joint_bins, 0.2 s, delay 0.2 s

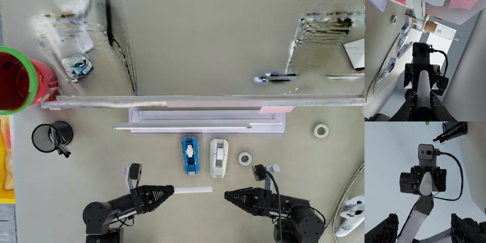R joints -4 87 29 59 -84 109, 292 -81 220, 19 98 -1, -31 5 -95, 49. L joints 1 77 34 21 70 -88, 305 76 217, 33 -94 -12, 34 0 94, 14. Camera 563 6 946, -11 5 -99, -1 -100 -5

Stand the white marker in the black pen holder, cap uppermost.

124 125 131 107 140 103 136 137 129 145 103 119 146 0
